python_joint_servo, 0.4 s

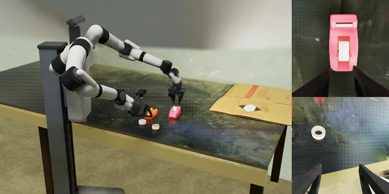R joints -40 70 -75 -131 35 18 10, 370 -68 134, 55 54 -64, 80 -55 23, 53. L joints -46 44 -48 -75 -26 -1 -74, 518 283 78, 0 1 -100, -96 29 1, 33. Camera 552 -1685 830, -11 93 -34, 99 12 0
right.servo_j([-0.700, 1.217, -1.308, -2.290, 0.613, 0.316, 0.176])
right.gripper.move(0.053)
left.servo_j([-0.805, 0.765, -0.836, -1.316, -0.460, -0.017, -1.291])
left.gripper.move(0.033)

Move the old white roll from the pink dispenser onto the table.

right.servo_j([-0.700, 1.215, -1.308, -2.289, 0.614, 0.314, 0.178])
right.gripper.move(0.054)
left.servo_j([-0.796, 0.761, -0.838, -1.317, -0.463, -0.011, -1.281])
left.gripper.move(0.032)
